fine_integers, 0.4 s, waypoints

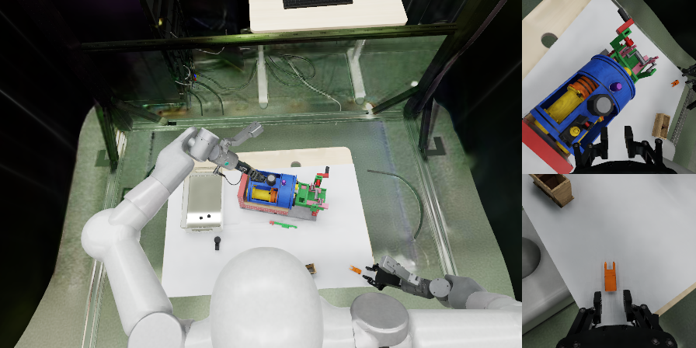R 178 -372 40, 36 61 -71, 86 -51 0, 26. L 489 -1 260, -4 -63 -78, -73 -51 45, 21. Camera 30 4 1229, 43 -1 -90, -6 -100 -2
17845,-37200,4038,-22588,-12878,-9329,2601,48939,-53,26027,22687,-10128,3027,2056

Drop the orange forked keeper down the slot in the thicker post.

19038,-34940,1553,-22587,-12866,-9310,2682,48963,-42,26059,22682,-10113,3035,1969
